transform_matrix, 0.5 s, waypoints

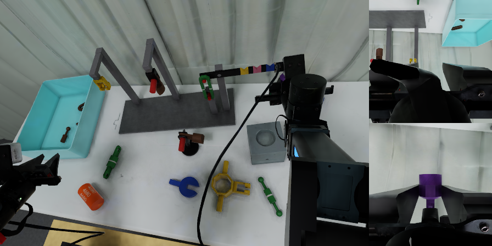R 605 -232 150, 90 15 -41, -16 99 0, 32. L 289 321 245, 88 13 -46, -15 99 0, 44. Camera 165 -189 705, 45 32 -84, 20 -95 -26
right matrix: -0.405 -0.163 0.900 0.605 -0.071 0.987 0.147 -0.232 -0.912 -0.005 -0.411 0.150; gripper: 0.032
left matrix: -0.459 -0.147 0.876 0.289 -0.067 0.989 0.131 0.321 -0.886 0.002 -0.464 0.245; gripper: 0.044

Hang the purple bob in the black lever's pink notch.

right matrix: -0.387 -0.165 0.907 0.607 -0.069 0.986 0.150 -0.228 -0.920 -0.005 -0.393 0.156; gripper: 0.000
left matrix: -0.459 -0.147 0.876 0.289 -0.068 0.989 0.131 0.321 -0.886 0.001 -0.464 0.245; gripper: 0.045
